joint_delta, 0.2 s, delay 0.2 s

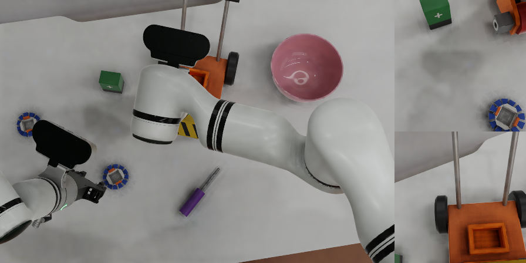R joints 91 115 -139 -43 55 77 91, 441 -16 142, 36 -14 -92, -36 -93 0, 26. L joints -33 -79 140 102 -50 -60 -25, 317 192 81, 23 -15 -96, -61 -79 -2, 36. Camera 152 9 975, 25 -4 -97, -15 -99 0

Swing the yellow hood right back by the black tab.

R506495515554516479446496 L532533522578506476495499
